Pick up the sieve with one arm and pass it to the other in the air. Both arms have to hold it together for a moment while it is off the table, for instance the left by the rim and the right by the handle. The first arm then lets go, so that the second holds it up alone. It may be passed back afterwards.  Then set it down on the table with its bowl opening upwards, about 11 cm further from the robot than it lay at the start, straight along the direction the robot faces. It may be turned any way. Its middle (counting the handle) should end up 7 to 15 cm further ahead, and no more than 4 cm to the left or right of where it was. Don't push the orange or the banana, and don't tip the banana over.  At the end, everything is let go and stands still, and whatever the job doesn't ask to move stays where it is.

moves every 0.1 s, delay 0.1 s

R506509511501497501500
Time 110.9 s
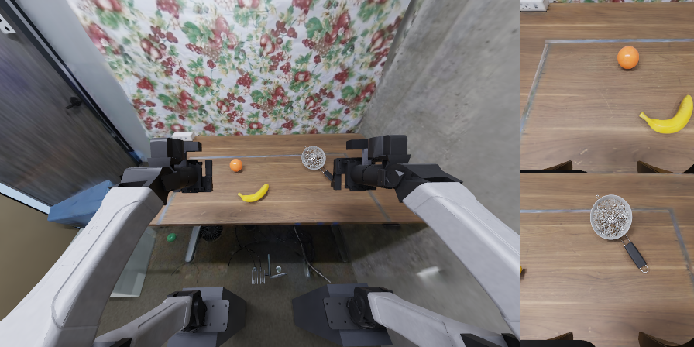C546 R574608335503572570600498497075 L446605333496568573600505500074

R511517522503493501500
R515526531504490502500
R509530524501490501500
R506538524499488501500
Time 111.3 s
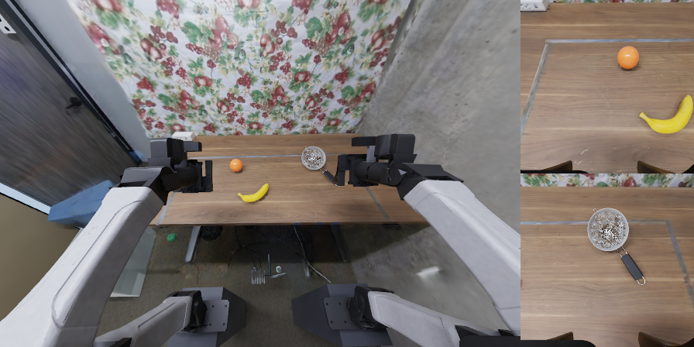C546 R579609343501567574600499500074 L446605333496568573600505500074

R507538526500487502500
R512540532502486502500
R509536522500489502500
R506536522500488502500
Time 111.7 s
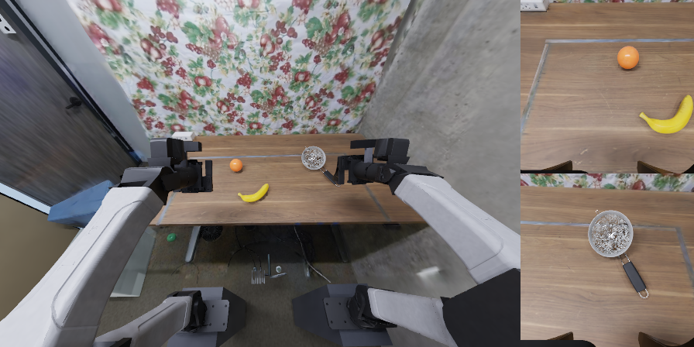C546 R584617351493565576600501508074 L446605333496568573600505500074

R506535524502486502500
R511539530502486502500
R509535521501489502500
R507531522502488502500
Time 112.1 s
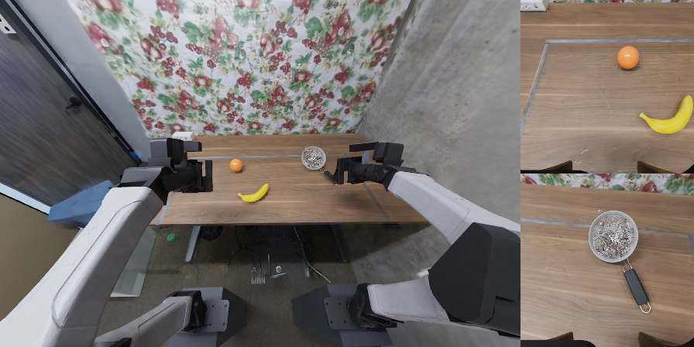C546 R587625359485563576598503518074 L446605333496568573600505500074

R507526527504487502500
R511531533505486502500
R510526525503489501500
R509525524504489501500
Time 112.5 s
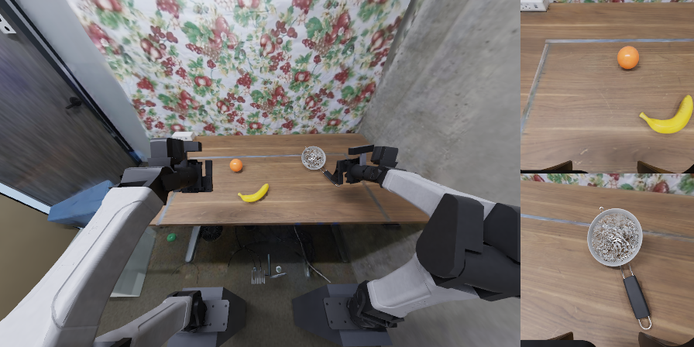C546 R591633367476561576596504527074 L446605333496568573600505500074

R509523527505488501500
R513526534506487502500
R511525523504490502500
R509526518503490502500
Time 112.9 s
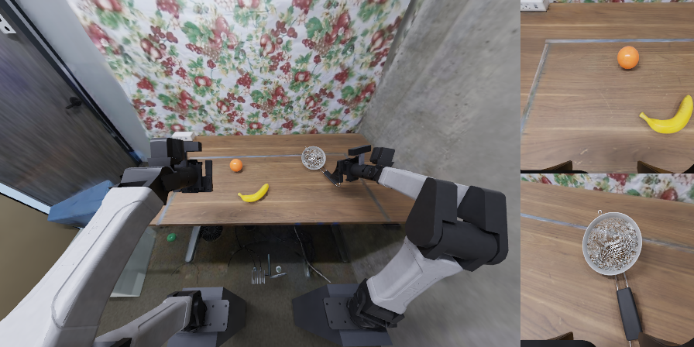C546 R595638376469556577594504535074 L446605333496568573600505500074

R506524516503490502500
R506522520503490502500
R506524516502491502500
R505524511501492502500
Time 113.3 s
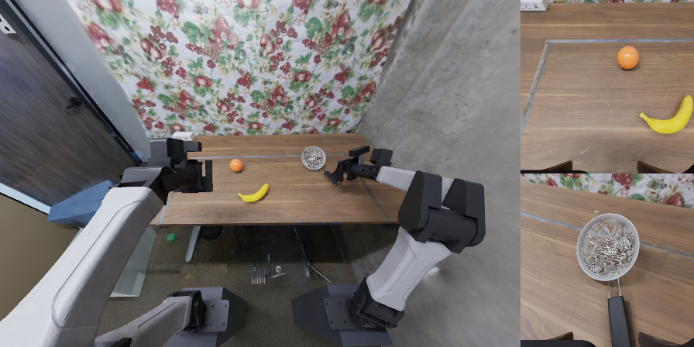C546 R597641382463552577591503542074 L446605333496568573600505500074

R504522508500494502500
R503521506500495501500
R502518503499496501500
R501517501499497501500
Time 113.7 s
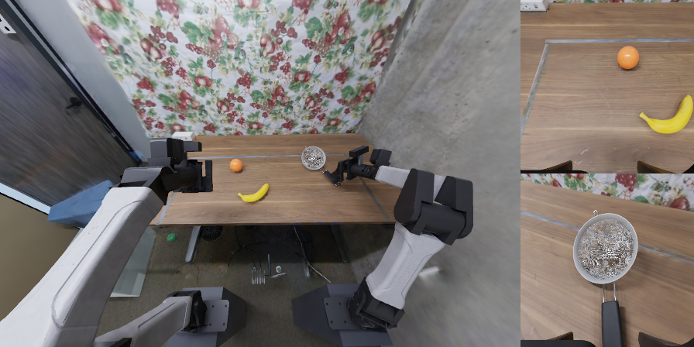C546 R598643385459551576589503546074 L446605333496568573600505500074

R500516499498497501500
R501511498499498501500
R501505499500498501500
R501507498
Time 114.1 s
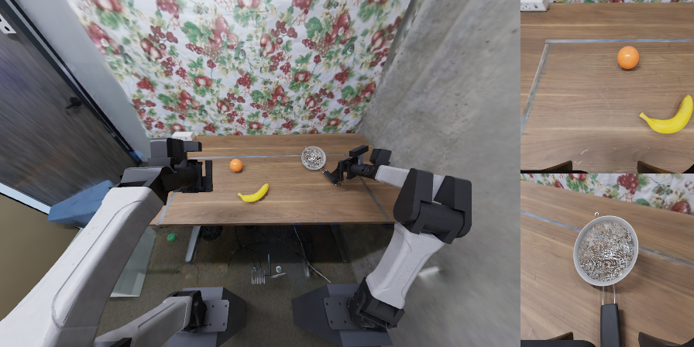C546 R598643385459550576588502547074 L446605333496568573600505500074

R501507498
R501508498
R501508498
R501507498
R501508498
R501507498
R501508498
R501508498
R501508498
R501508498
R501508498
R501508498
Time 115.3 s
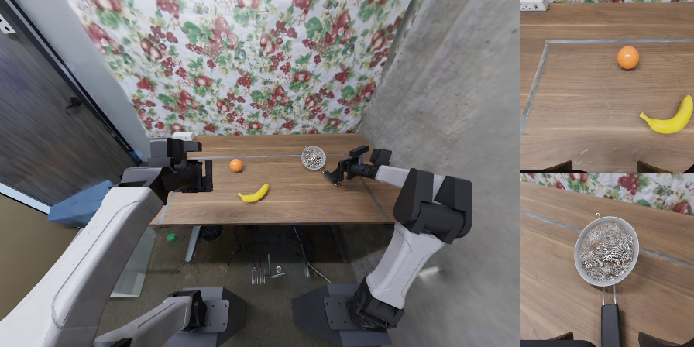C546 R598643385458549576588502547074 L446605333496568573600505500074

R500508499
R500508499
R499508499
R500508499
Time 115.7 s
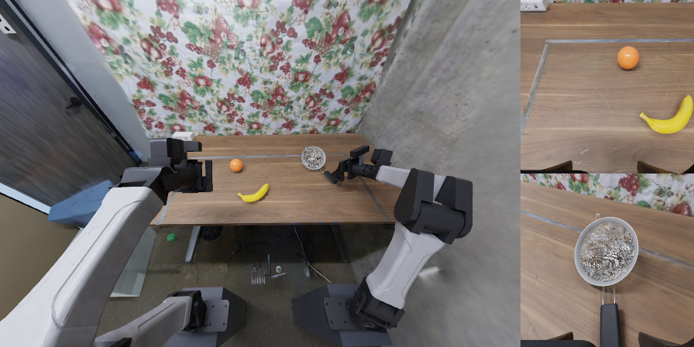C546 R599643385457549576588502548074 L446605333496568573600505500074

R500507499
R500507499
R496517508
R493524515498499500500
R490529519
R491522513
R488516512
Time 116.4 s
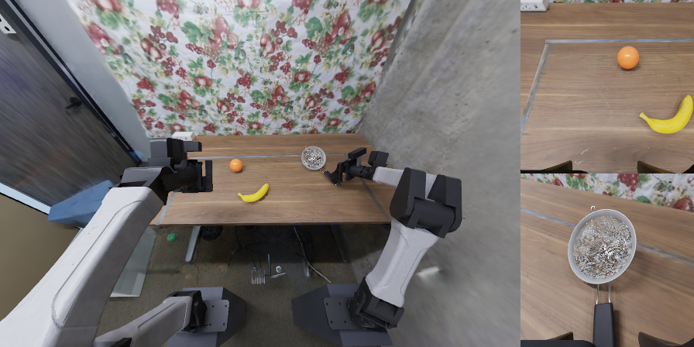C546 R599650388457550575587503549074 L446605333496568573600505500074

R489511514499499500500
R491511515
R492514513
R490515509
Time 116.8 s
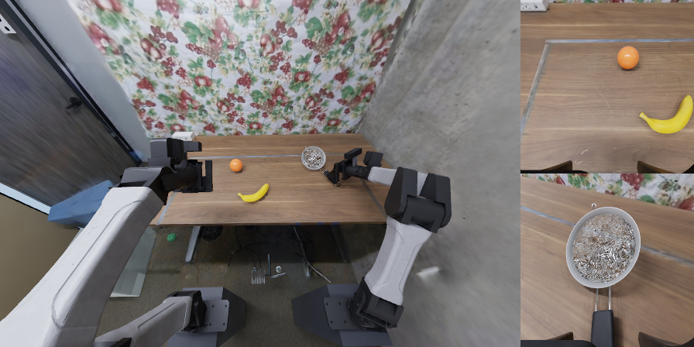C546 R598651392455549575586501550074 L446605333496568573600505500074

R490515508
R491513508
R491512509
R492511508498501500500
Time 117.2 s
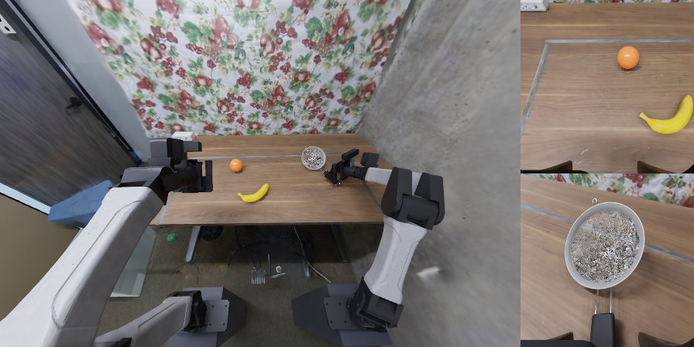C546 R596654393455549575586502551074 L446605333496568573600505500074

R493510506
R494509504
R494508503497502500500
R495507503498502500500
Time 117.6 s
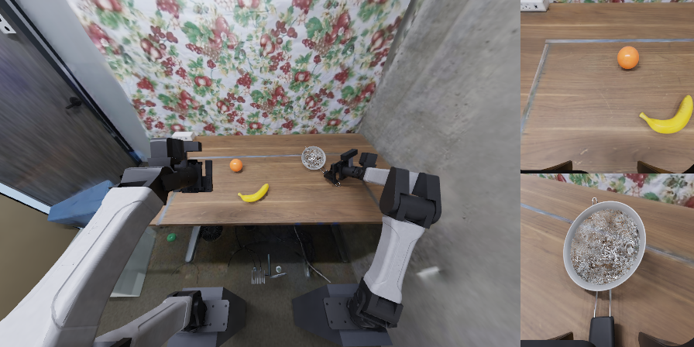C546 R596654394454548575586501552074 L446605333496568573600505500074

R495507503498502500500
R494508502497502500500
R494508502497502501500
R494509501497502501500
R494509501497502501500
R494509501497502501500
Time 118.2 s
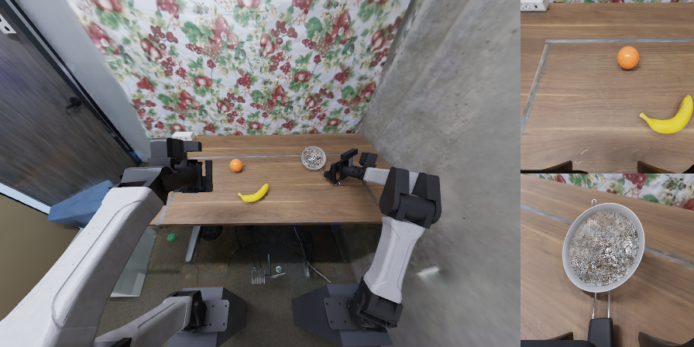C546 R596654395455548575586500552074 L446605333496568573600505500074

R494509501496502501500
R494510500496502501500
R493510500496502501500
R493510500496502501500
R493510500496502501500
R494510500496502501500
R494510500496502501500
R494509500496501501500
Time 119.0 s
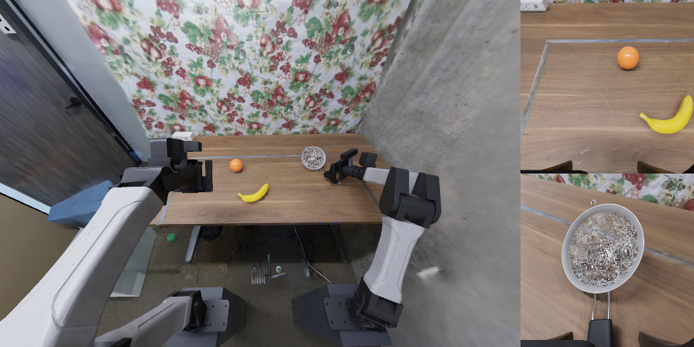C546 R596654395455548575586500551074 L446605333496568573600505500074

R495508500496501501500
R496508500497501501500
R496507499497501501500
R496507499497501501500
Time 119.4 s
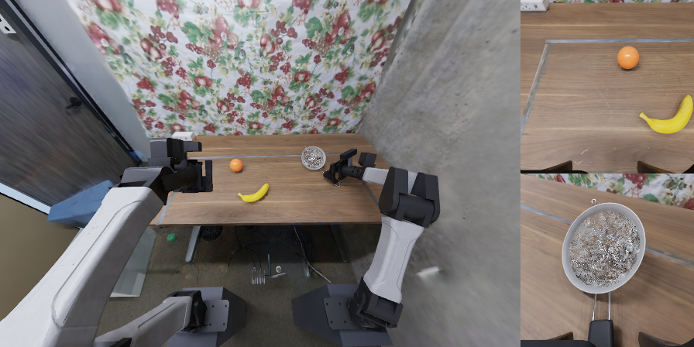C546 R596655395455548575586501551074 L446605333496568573600505500074

R496507499497501501500
R496507499497502501500
R496507499497501501500
R496507499497501500500
R496507499497501500500
R496507499497501500500
R496507499497501500500
R496507499497501500500
R496507499497501500500
R496507499497501501500
R497506498497501501500
R499505498
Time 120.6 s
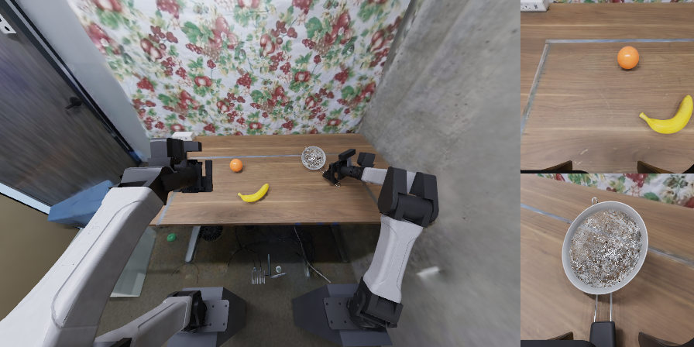C546 R595656395455549575586501551074 L446605333496568573600505500074

R500503498
R500503498
R500503498
R500503498498501501460
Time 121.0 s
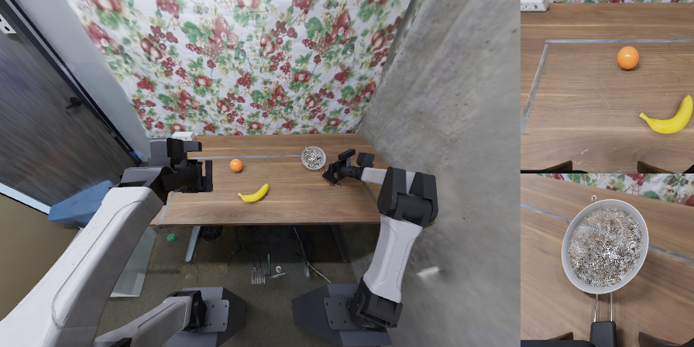C546 R595656395456549575586501551074 L446605333496568573600505500074

R500502498498501501460
R500502498498500501460
R499502498499500501462
R499502498499500501473
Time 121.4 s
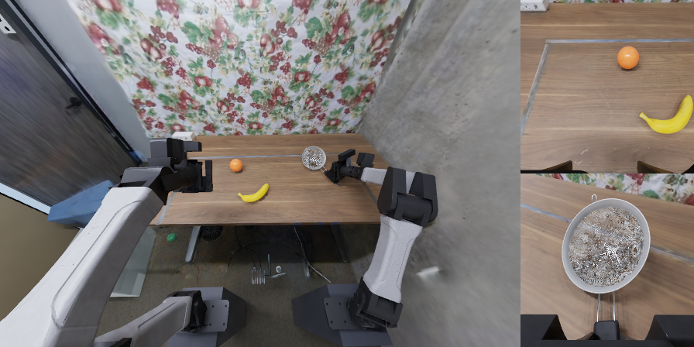C546 R595656395456549575586501550026 L446605333496568573600505500074

R499502498499500501475
R500502498499500501475
R500502498499500501475
R499490494499499501490 L514502506500500496477
R498478490499497501490 L527504513500499492477
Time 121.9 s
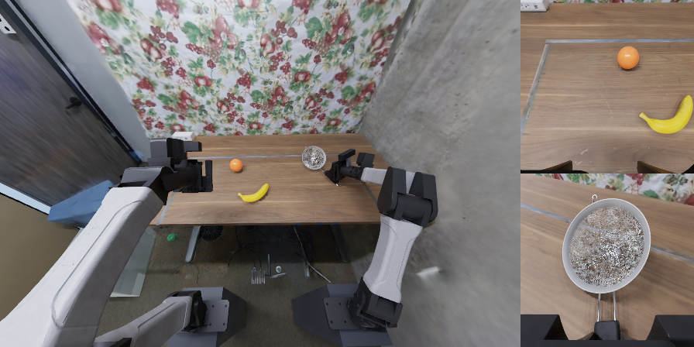C546 R595656395456549575586501550026 L446605333497568573600504500061

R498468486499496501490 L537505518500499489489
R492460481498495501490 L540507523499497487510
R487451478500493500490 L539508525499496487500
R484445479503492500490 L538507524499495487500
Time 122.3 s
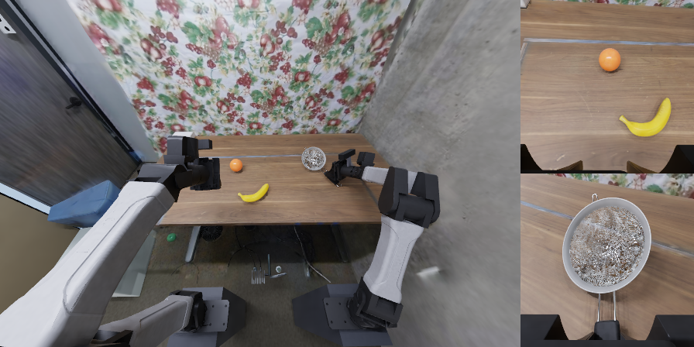C546 R593654392454553571586505551026 L459607337506568573600494497050

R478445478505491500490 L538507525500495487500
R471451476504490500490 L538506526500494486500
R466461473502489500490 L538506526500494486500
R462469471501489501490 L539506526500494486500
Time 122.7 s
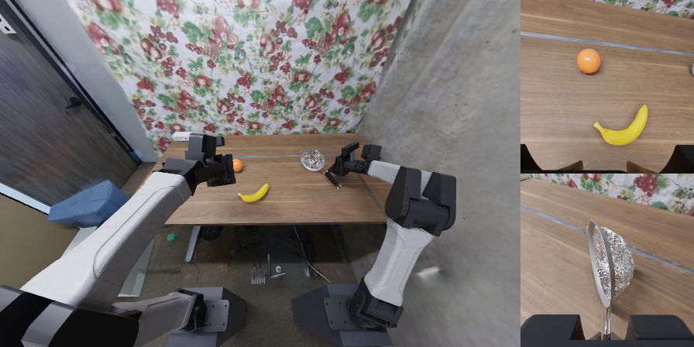C546 R588640389451550571583502556000 L472609343513568572598482499050

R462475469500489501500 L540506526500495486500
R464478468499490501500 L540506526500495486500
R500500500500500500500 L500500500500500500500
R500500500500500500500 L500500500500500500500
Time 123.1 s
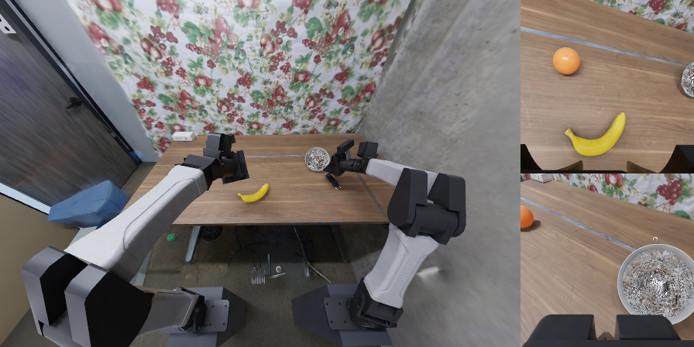C546 R579636384446551567579503562000 L484610348519566572596472500050

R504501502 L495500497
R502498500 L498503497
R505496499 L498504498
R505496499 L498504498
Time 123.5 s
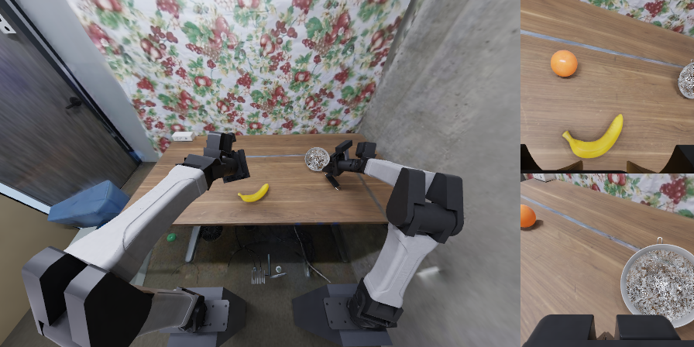C546 R579638384446551567579503562000 L483609348519565573596473500050

R504496499 L498504497
R503496500 L498504498
R503496500 L498504498
R503496500 L498504498
R503496500 L498504498
R503496500 L498504498
R503496500 L498504498
R503496500 L499504498
R503496500 L499504498
R502496500 L499504498
R516503497501505500540 L499504498
R530509495502510500540 L499504498
R539513493502514500540 L499504498
R535511493501513500540 L499504498
R529503497503511499527 L499504498
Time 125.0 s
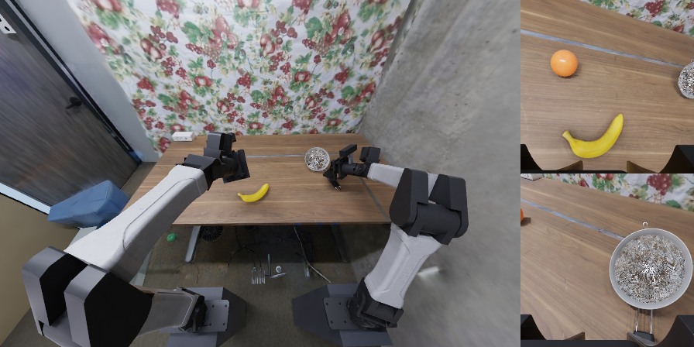C546 R588644381452552571585506553058 L483609348519565573596473500050

R523497501505509498516 L499503498
R521498500504508499500 L499503499
R518499498503507499500 L499502499
R519498497503507499500 L499502499
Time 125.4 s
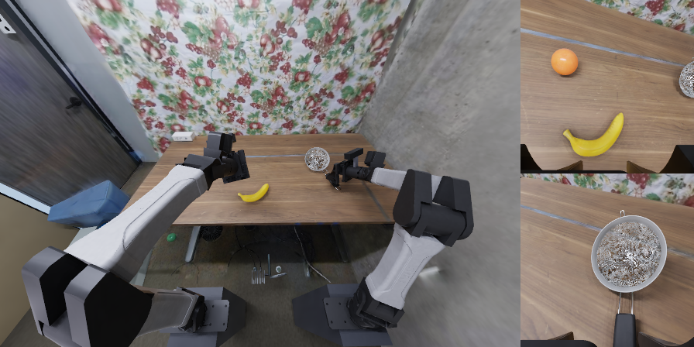C546 R593645382458551575588504547073 L483609347519566573596473500050

R516499497503506499500 L499502499
R513499497502505499500 L499502500
R511498497502505499500
R511498497502505500500
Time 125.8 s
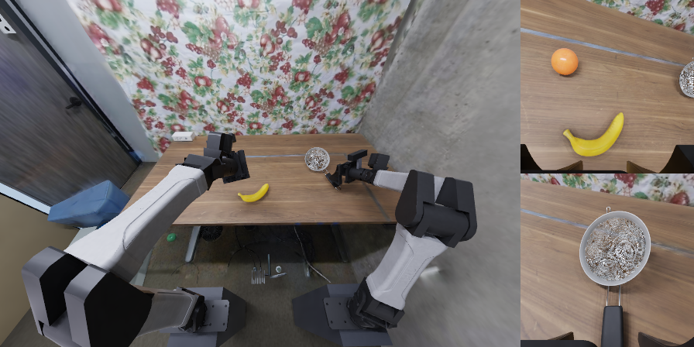C546 R598646382462551578591503542073 L483609347519566573596473500050

R512500496502505500500
R509499496502504500500
R507497497502502499500
R504497498
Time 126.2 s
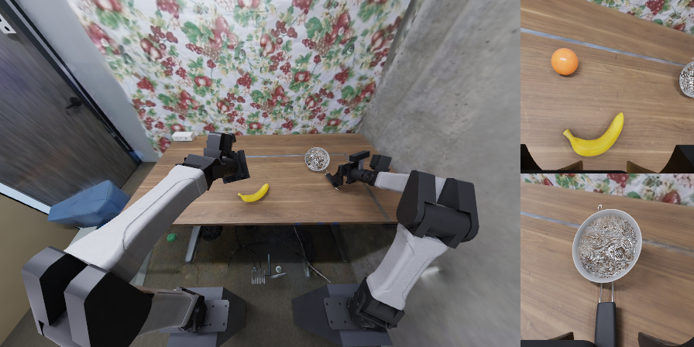C546 R600647381465550579592503539073 L483609347519566573596473500050

R503496498
R503496498
R503496498
R503496498
R503496498
R502496498
R501496498
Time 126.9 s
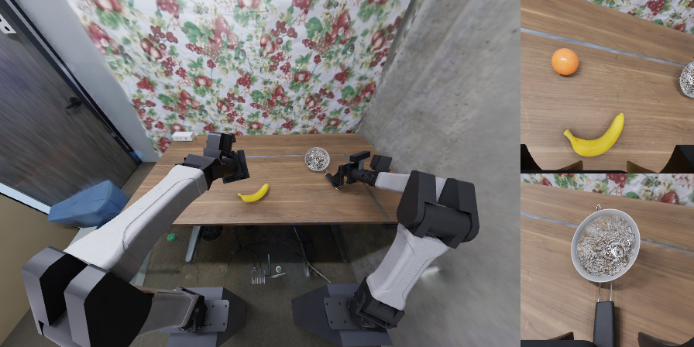C546 R600647381465550579592502539073 L482609347519566573596473500050

R500496498
R500495499
R500494500
R500494500
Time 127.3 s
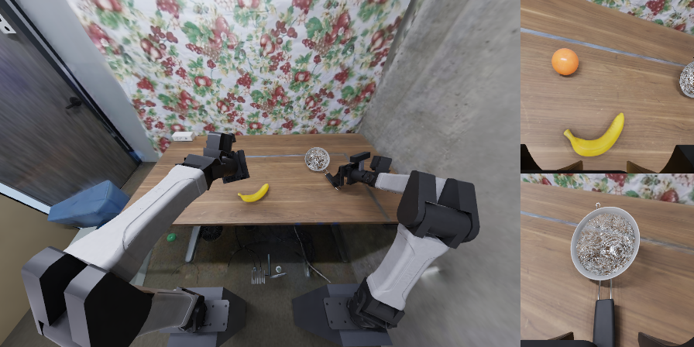C546 R600648381465550579592503539073 L482609347519566573596473500050

R500494500
R496503508
R493511515501501500500
R490516519
R491518516
R488520517
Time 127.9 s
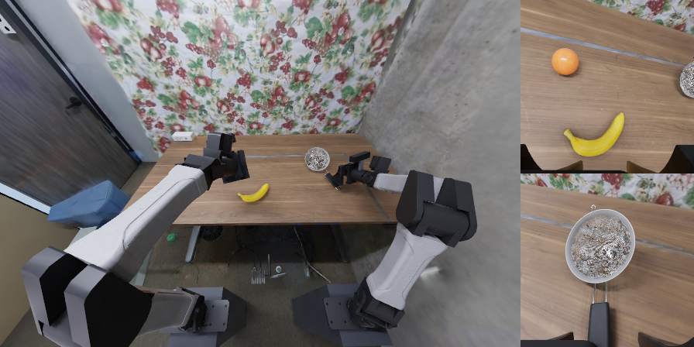C546 R600650383467550580593502537073 L482609347518566573596473500050

R489515518
R491511520
R492510518
R492509516
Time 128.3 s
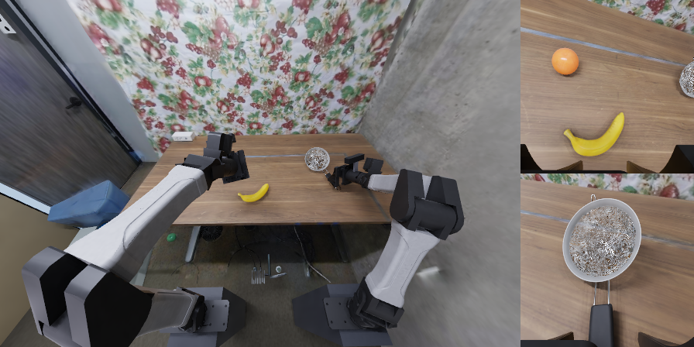C546 R599654386467550580593502537073 L482610347518566573596473500050

R492510515
R491510514
R491510514
R491510513
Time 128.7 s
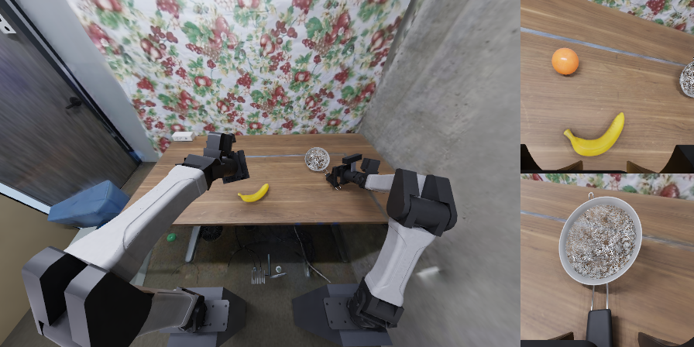C546 R598656388467550580593502537073 L482610347518566573596473500050

R492507512
R493506510
R493504508
R493505508
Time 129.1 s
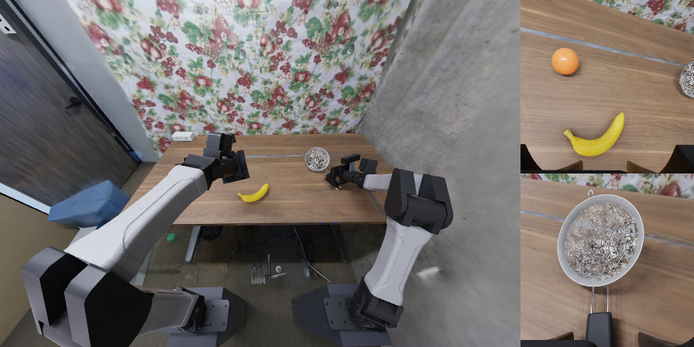C546 R598656389468550581593502537073 L482610347518566573596473500050

R493505508
R493505507
R493505507
R493505507
R493505507
R493505507
R493505507
R493505506
R495504504
R499502502
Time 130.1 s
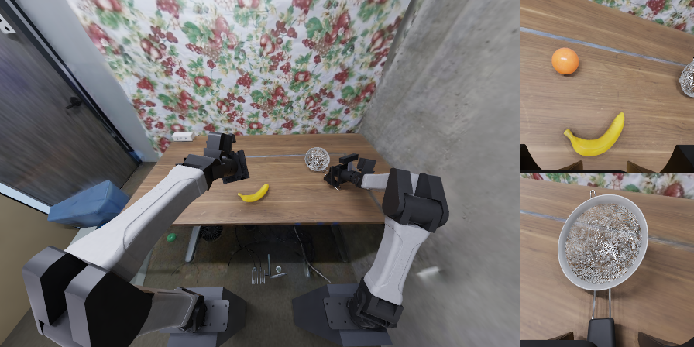C546 R596658391466550580593502538073 L482610347518566573596473500050

hold
R502499501
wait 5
R501500501500501500460
R501500500500501500460
